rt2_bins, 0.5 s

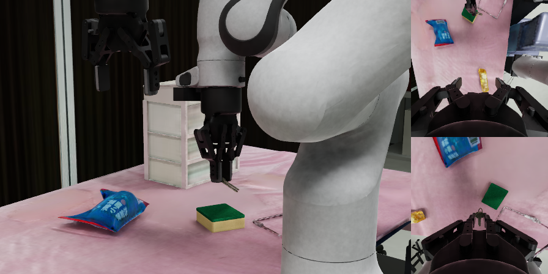R 366 -19 123, -11 13 -99, -1 -99 -13, 21. L 328 258 311, -2 -3 -100, -100 -6 2, 85. Camera -358 930 448, 61 -76 -21, -78 -63 0

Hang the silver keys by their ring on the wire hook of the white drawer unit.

0 157 91 144 138 115 120 254 128 128 128 128 128 128 0
